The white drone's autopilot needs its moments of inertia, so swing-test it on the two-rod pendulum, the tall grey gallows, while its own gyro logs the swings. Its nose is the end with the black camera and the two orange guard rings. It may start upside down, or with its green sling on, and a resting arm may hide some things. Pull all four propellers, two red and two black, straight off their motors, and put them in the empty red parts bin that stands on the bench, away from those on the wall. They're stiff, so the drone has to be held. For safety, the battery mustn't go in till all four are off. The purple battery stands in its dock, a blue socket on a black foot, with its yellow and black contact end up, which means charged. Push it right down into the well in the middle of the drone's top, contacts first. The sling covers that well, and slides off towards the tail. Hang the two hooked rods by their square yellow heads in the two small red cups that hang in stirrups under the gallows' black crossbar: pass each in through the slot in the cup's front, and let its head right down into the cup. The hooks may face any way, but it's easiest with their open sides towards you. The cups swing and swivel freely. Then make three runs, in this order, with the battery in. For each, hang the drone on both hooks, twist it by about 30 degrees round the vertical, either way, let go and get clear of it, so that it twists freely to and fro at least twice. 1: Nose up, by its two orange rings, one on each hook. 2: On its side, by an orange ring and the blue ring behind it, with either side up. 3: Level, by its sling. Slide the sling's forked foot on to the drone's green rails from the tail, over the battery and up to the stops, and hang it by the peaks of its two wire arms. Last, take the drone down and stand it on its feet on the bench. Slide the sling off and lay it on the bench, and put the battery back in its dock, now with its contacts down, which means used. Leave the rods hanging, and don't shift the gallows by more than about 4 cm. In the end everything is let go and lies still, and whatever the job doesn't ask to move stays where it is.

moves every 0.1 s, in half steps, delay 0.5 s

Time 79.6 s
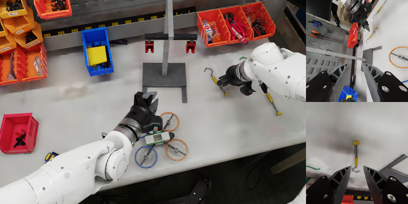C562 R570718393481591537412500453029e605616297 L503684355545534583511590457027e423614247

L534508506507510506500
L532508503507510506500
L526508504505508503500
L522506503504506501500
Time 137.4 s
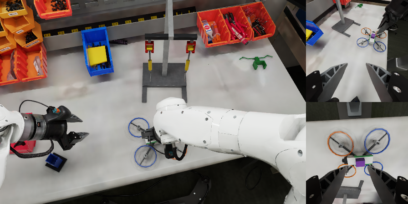C562 R506711330493597524402497482050e564592276 L443692327553579531551499414046e405654228

R527492515489522510500 L569518502493512519500
R529490515489524510500 L569520502493512519500
R527490515489524510500 L570522500492512519500
R527490517490522508500 L569522502493512519500
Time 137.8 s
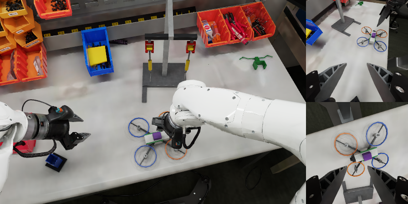C562 R514708334488598515401487507050e575593280 L446694327550582529551499414054e406654230

R529490517492524508500 L572522500493512519500e523464561
R527490515491522510500e541512508 L570522500492512519500e527456560
R527490515489522510500e543514508 L566520501491512521500
R525490514489524510500 L569522502493512521500
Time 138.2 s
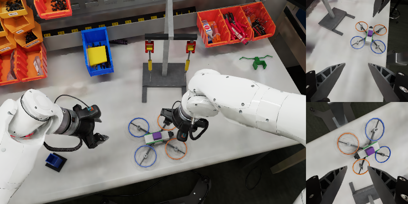C562 R520706336483598509405481524050e581594281 L459698328540589521545501411058e407650239

R527492515489524510500 L566522501493510519500
R527490515489524510500 L566524501492510519500e564410558
R529490517489524510500 L559522503493510523500
R527490515489522510500 L556518505495510523500
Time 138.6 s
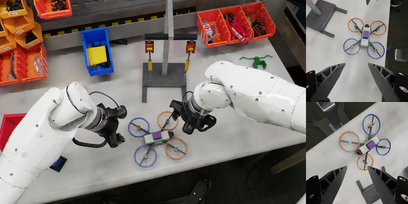C562 R525704339478597505411478540050e588596282 L473703328529595513538501408058e412644251

R529490515489522510500 L561520502493510521500
R529488517492524508500 L563522504493510523500
R527490517492524508500 L561522504493510521500
R531488516487526511500e541520499 L534512504497506514500
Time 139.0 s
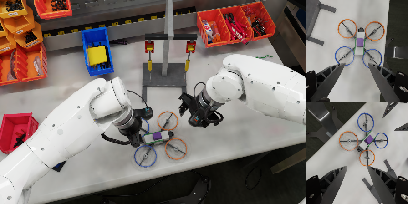C562 R530703341473596502420476554050e593597282 L486707328520598506532499405058e421634263

R539486519485532513500e547524501 L510504502
R540486522484534515500 Le520474492
R540486522484534515500 Le521468489
R540486522487534513500 L494498501
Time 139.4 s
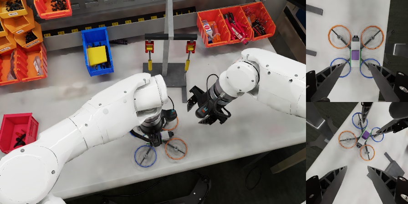C562 R536701344466594499433476570050e600600282 L500712329504600500525499403058e440621275

R540486522487534513500
R541486520484534515500
R541486520484534515500 Le530466486
R525492514492520508500 Le535460483
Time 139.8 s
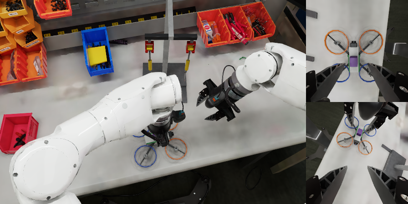C562 R543699347457590497452480585050e607604282 L503713329500600499523498403058e449617277

R522492513492518506500 L490498506
R522490511490522508500
R528490513492522508500e529520490 Le529472488
R517494508497512505500e522516495 Le537466484
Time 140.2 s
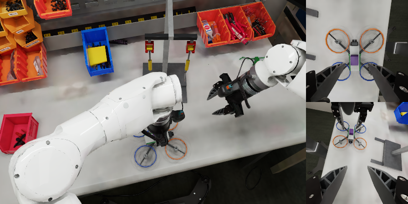C562 R551696350448586499476487596050e613607281 L503713329500600498523498403058e450615277

R511492507497508505500 L493496504
R511492507495510505500
R514494509495512505500
R513494507495512505500 Le534474487
